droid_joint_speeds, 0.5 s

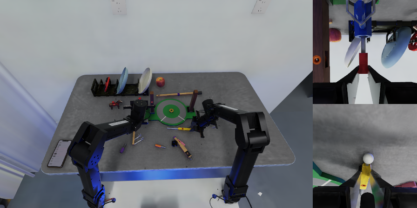R joints 5 110 70 -42 -28 100, 357 -185 15, 5 48 -88, -100 6 -2, 14. L joints -29 105 60 24 -29 170, 487 118 147, 94 2 -34, -1 100 1, 14. Camera -106 49 832, 63 -3 -78, -4 -100 1

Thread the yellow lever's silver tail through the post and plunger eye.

[0.03, -0.23, -0.03, 0.07, 0.04, 0.01, 1.00, 0.00, 0.00, 0.00, 0.00, 0.00, 0.00, 1.00]
